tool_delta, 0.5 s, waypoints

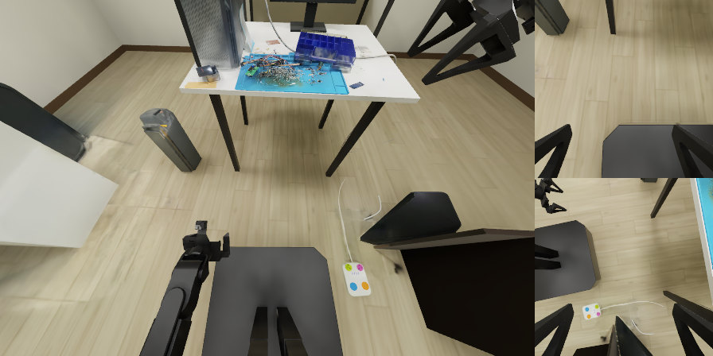R 278 126 312, -44 89 10, 21 0 98, 99. L -194 581 89, 0 76 65, 100 0 -1, 99. Base. Camera 349, 0 87 50, 100 0 0

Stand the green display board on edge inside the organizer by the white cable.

R500500500500500500500 L500500500500500500500 B524506500
